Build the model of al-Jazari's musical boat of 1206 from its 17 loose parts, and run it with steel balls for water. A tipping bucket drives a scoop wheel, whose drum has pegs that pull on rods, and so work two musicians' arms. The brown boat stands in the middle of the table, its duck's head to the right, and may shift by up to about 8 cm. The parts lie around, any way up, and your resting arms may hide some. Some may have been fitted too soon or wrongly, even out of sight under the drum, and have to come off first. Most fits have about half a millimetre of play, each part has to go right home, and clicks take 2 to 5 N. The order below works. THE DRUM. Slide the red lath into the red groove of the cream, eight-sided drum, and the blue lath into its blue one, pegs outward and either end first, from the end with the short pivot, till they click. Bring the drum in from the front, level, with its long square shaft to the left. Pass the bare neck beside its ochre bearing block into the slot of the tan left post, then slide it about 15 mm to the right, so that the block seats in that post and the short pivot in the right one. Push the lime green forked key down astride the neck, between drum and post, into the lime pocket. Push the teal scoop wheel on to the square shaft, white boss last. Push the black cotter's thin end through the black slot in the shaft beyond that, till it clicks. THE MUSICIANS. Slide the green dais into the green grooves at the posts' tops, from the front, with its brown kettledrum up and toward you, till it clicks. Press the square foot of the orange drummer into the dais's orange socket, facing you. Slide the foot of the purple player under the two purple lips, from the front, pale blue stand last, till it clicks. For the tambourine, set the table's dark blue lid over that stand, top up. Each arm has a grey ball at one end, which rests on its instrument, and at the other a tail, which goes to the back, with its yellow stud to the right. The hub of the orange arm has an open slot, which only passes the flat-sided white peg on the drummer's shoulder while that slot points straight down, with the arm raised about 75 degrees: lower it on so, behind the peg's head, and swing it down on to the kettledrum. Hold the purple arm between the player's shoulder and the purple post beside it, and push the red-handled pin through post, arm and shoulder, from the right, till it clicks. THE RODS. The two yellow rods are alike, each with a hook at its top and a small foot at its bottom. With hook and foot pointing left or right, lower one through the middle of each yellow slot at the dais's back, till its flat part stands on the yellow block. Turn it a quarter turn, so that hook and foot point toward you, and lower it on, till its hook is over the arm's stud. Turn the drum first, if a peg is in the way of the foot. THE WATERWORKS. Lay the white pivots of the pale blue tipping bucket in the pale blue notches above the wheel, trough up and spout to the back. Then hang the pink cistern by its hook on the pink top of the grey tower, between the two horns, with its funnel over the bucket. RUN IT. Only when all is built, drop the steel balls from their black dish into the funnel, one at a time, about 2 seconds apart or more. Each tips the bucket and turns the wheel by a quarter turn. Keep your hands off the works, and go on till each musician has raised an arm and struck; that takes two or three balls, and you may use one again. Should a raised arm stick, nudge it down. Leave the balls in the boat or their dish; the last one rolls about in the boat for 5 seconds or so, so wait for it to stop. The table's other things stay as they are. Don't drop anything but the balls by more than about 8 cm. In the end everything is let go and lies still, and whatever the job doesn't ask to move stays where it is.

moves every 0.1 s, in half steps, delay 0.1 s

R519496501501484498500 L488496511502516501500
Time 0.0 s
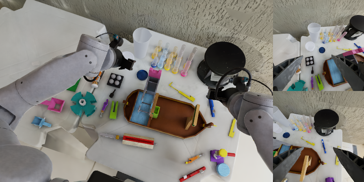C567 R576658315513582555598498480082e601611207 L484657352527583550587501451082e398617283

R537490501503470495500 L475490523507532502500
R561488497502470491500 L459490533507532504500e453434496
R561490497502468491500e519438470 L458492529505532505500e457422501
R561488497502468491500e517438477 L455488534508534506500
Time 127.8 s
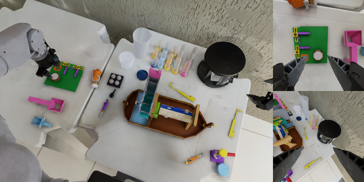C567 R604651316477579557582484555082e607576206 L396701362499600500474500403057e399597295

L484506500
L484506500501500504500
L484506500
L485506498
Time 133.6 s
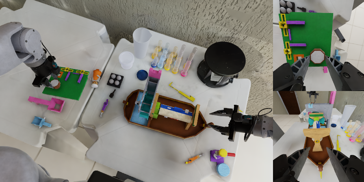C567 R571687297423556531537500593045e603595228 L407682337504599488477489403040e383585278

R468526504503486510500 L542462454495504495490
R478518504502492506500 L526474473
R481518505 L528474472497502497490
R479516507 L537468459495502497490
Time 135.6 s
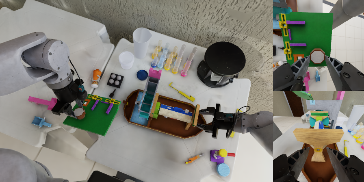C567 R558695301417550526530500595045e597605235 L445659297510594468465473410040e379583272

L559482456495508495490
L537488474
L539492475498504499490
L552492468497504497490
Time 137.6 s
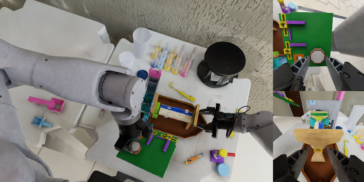C567 R558695301417550526530500595045e597606234 L494662267511590459453468418040e414587306

L555538490512502505490
L536526495509502502490
L532528496512498505490
L539536500517494508490e585474515
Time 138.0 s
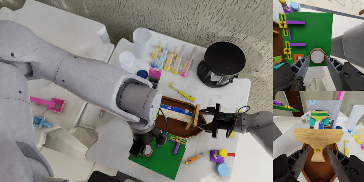C567 R558695301417550526530500595045e597606234 L503667266509593464453472416040e427584311

L536534505520498507490
L528524505516498504490
L520520505514496505490
L517520508516494506490e556480500
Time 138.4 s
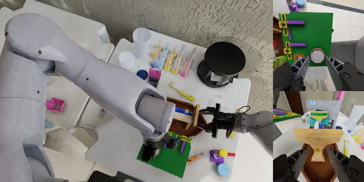C567 R558695301417550526530500595045e597606234 L510674266507597475459480411040e441582313

L515516509516494506490e557472498
L513510511516496504490
L511506510511498503490
L508504508511496503490e541462491
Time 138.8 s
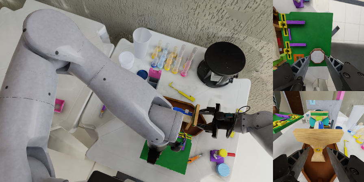C567 R558695301417550526530500595045e597606234 L513677268503599486464488407040e451579313

L505504511513494503490e548448487
L505502517516496504490
L506502515514496505490
L509502512513496503490e550456479
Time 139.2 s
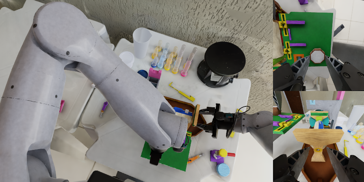C567 R558695301417550526530500595045e597606234 L514678269501600495469495405040e460571311

L506500509509498502490e547448475
L501498512507502502490
L502498508
hold
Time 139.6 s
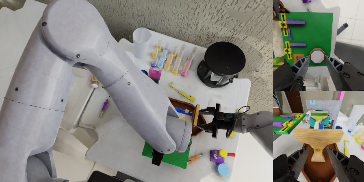C567 R558695301417550526530500595045e597606234 L515679270499600500470499405040e467565308

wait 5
R498500501
R498502499
R498500501500500500460
R498500501500500500460
R498500501500500500471
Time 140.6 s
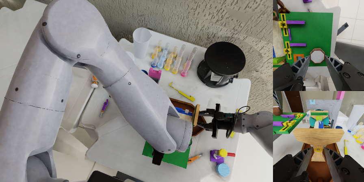C567 R558696301418550526530500595027e597606234 L515679271499600500470500405040e467565307

R498500501501500502478
R498500501501500502478
R498500501500500500478
hold
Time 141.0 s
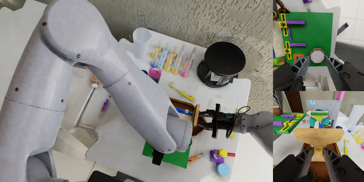C567 R558696301417550526530500595024e597606234 L515679271499600500470500405040e467565307

hold
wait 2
L501500502
L502502506
L500502508e513474488
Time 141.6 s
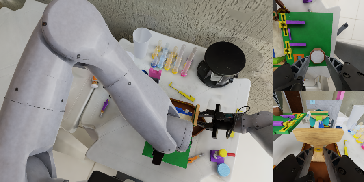C567 R558696301417550526530500595024e597606234 L515679271499600500470500405040e467565307

L500500508e518466483
L502498514
L503500512
L502502506
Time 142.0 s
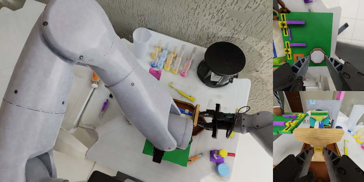C567 R558696301417550526530500595024e597606234 L515678272499600500470499405040e469561305

Le508488492
Le508488492
hold
hold
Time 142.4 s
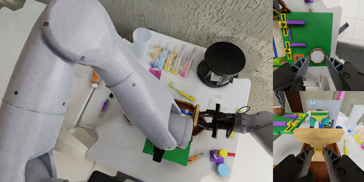C567 R558696301417550526530500595024e597606234 L515679273499600500470500405040e470560305

L501500502
L502500506
L503500510
L503500512e511478487
L502500514e514476484
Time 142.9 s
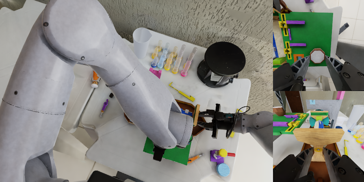C567 R558696301417550526530500595024e597606234 L516679274499600499470499405040e470559304

L505498519
L507500521
L505500519
L503500520
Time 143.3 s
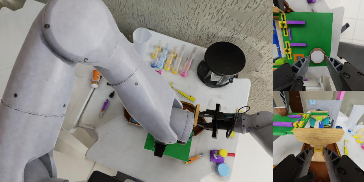C567 R558696301417550526530500595024e597606234 L517679277499600500470500405040e471557303

L505500517e510484489
L505500519e511482487
L506498521
L507498521
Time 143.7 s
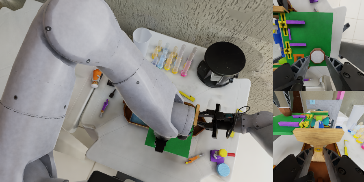C567 R558696301417550526530500595024e597606234 L518679280499600500470499405040e472555302

L507500519
L506500521
L505500519e508490492
L505500517e510488489
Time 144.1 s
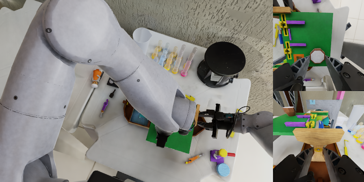C567 R558696301417550526530500595024e597606234 L519679284499600500470499405040e472555302

L506498521
L507500525
L509500529
L511500534506498498490
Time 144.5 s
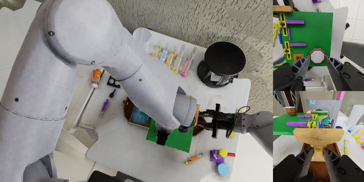C567 R558696301417550526530500595024e597606234 L519679285498600497469497405040e473554301

L512500538505498497490
L515500544507500496490
L517498535505498497490e508492492
L511498518e510492491
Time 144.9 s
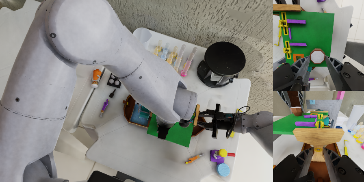C567 R558696301417550526530500595024e597606234 L520679290498600500470499405040e473554301

L509498520
L510498522
L513498526
L514498531
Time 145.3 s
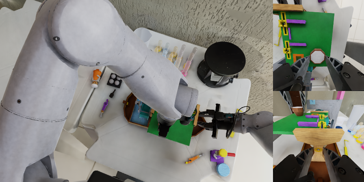C567 R558696301417550526530500595024e597606234 L521679291498600498470497405040e474554300

L516498537505500497490
L516498539509500494490
L517498541513498493490
L520496544516498492490e506490492
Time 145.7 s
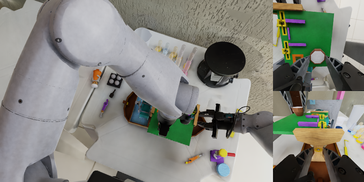C567 R558696301417550526530500595024e597606234 L521679291497600496470495405040e474554300

L500500500500500500490
L500500500500500500490
L503500505
L502500506
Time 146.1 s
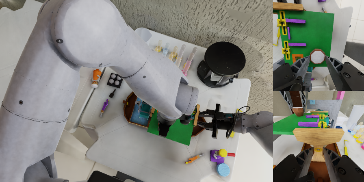C567 R558696301417550526530500595024e597606234 L521679292497600497471496404040e475554300

L502500506
L501500502
L499500496
hold
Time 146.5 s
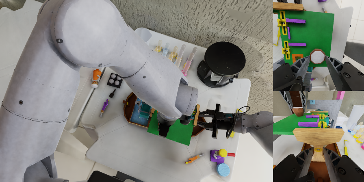C567 R558696301417550526530500595024e597606234 L521679291498600497471497404040e475554300

hold
hold
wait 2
L501500496500496500490
L505500495500492500490
